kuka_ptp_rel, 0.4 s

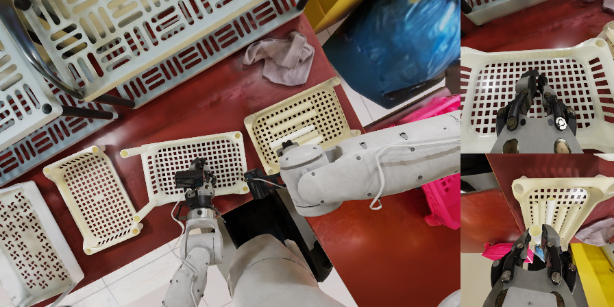R joints 1 -40 -22 -127 -23 -3 81, 251 -190 114, -1 -11 -99, 100 -7 -1, 20. L joints -88 67 138 -105 78 27 -20, 342 41 37, 78 -32 -54, -38 -92 -1, 0. Camera 384 -79 733, -9 4 -100, -46 -89 0

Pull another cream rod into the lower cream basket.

R: PTP_REL {A1 1.34, A2 -2.60, A3 -5.39, A4 2.49, A5 -0.98, A6 1.45, A7 -2.67}
R: GRIP(0.2)
L: PTP_REL {A1 -0.03, A2 0.11, A3 0.08, A4 0.05, A5 0.09, A6 0.06, A7 -0.04}
